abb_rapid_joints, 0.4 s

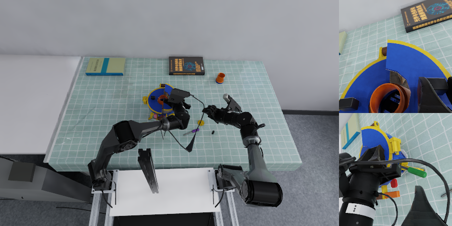R joints -7 58 -40 48 49 -5, 259 -209 231, 58 49 -65, -18 -71 -69, 39. L joints -67 121 -94 72 64 -81, 382 -56 188, 89 10 -45, -7 -94 -34, 24. Camera -194 -8 968, 52 -2 -85, -1 -100 2
T_ROB_R: MoveAbsJ [-7.5,57.5,-39.9,48.0,48.8,-5.0], vmax, fine, tool0;
T_ROB_R: g_MoveTo 39.4;
T_ROB_L: MoveAbsJ [-66.5,120.7,-94.3,71.6,64.1,-81.3], vmax, fine, tool0;
T_ROB_L: g_MoveTo 23.6;

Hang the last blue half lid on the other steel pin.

T_ROB_R: g_MoveTo 40.4;
T_ROB_L: MoveAbsJ [-64.5,116.0,-85.4,74.4,55.6,-95.3], vmax, fine, tool0;
T_ROB_L: g_MoveTo 0.0;
